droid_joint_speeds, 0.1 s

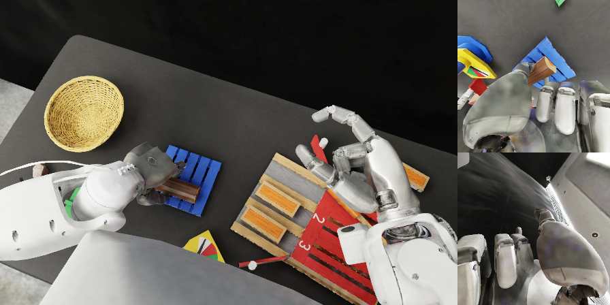R joints 101 -62 -27 118 -21 -32 20, 432 -48 358, 11 99 -3, -97 12 22, 50, tips -49 -67 197, -47 -128 196, -21 -78 98, -2 -81 93, 17 -87 81. L joints 30 -54 34 105 -129 20 -25, 372 192 42, 0 0 -100, 100 -1 0, 36, tips -47 77 196, -45 123 195, -19 78 100, 0 81 94, 19 84 83. Camera 197 -11 842, 34 12 -93, 34 -94 0

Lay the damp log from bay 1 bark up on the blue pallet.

[0.00, 0.00, 0.00, 0.00, 0.00, 0.00, 0.00, 0.44, 0.000, 0.000, 0.000, 0.000, 0.000, 0.000, 0.000, 0.000, 0.000, 0.000, 0.000, 0.000, 0.000, 0.000, 0.000, -0.01, 0.06, -0.04, -0.10, -0.06, -0.06, 0.02, 0.81, 0.000, 0.000, 0.000, 0.000, 0.000, 0.000, 0.000, 0.000, 0.000, 0.000, 0.000, 0.000, 0.000, 0.000, 0.000]
